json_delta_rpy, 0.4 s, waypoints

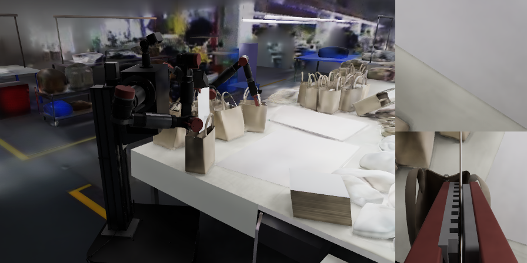R 250 97 491, 21 73 -64, 97 -22 7, 2. L 595 468 339, 32 -2 -95, -2 -100 2, 70. Camera 397 -1435 821, -9 93 -34, 99 10 0

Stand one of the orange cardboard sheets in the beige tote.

{"right": {"position": {"x": 9.6, "y": 35.9, "z": -31.7}, "rotation": {"roll": -0.3, "pitch": 0.3, "yaw": 0.0}, "grip": 0.00}, "left": {"position": {"x": -0.3, "y": -0.2, "z": -0.1}}}
